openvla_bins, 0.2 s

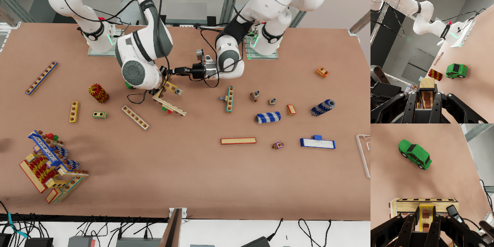R -113 -203 855, 10 -16 98, 47 -86 -19, 32. L -75 -260 882, -99 0 11, 11 -15 98, 32. Camera 935, 0 -32 -95

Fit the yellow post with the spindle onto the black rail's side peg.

128 128 129 128 128 128 0 128 128 128 128 128 128 1
